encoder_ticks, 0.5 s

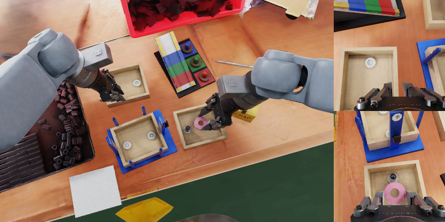R joints 14 38 -63 103 38 -40 -41, 433 -88 53, 5 41 -91, 99 -12 0, 39. L joints 147 57 -93 -67 -45 19 56, 576 119 55, 0 -35 -94, -100 1 0, 20. Camera 210 80 837, 34 -9 -94, -27 -96 0
2204,2478,1334,3216,2478,1591,1587,39,3722,2701,985,1289,1540,2265,2686,20

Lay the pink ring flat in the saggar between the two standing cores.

2196,2496,1288,3187,2499,1627,1637,54,3722,2700,985,1288,1541,2266,2686,20
